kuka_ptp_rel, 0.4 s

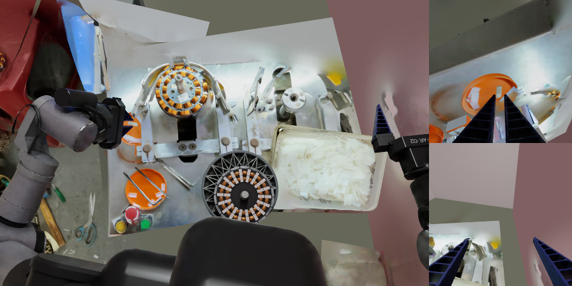R joints 4 -37 -29 -138 -59 57 -94, 438 -312 280, 93 26 -27, 28 -96 2, 103. L joints -10 44 0 -112 52 85 -20, 369 282 22, 30 -17 -94, 95 3 30, 16. Camera 136 16 1036, 21 4 -98, 17 -98 0

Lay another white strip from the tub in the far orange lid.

L: PTP_REL {A1 1.09, A2 1.17, A3 1.73, A4 -3.36, A5 1.45, A6 1.87, A7 -1.35}
L: GRIP(17.6)
